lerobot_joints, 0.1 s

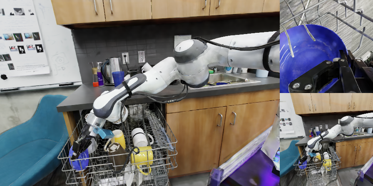R joints 8 89 53 -69 -18 152 -19, 524 609 -149, -16 69 -71, -65 46 60, 8. Camera -67 573 306, 83 -47 -32, -51 -86 -7
{"j1.pos": 7.6, "j2.pos": 88.5, "j3.pos": 53.2, "j4.pos": -68.5, "j5.pos": -17.5, "j6.pos": 152.5, "j7.pos": -18.9, "grip.pos": 9}

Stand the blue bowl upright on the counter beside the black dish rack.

{"j1.pos": 4.2, "j2.pos": 83.0, "j3.pos": 53.5, "j4.pos": -75.7, "j5.pos": -17.4, "j6.pos": 153.5, "j7.pos": -16.4, "grip.pos": 0}
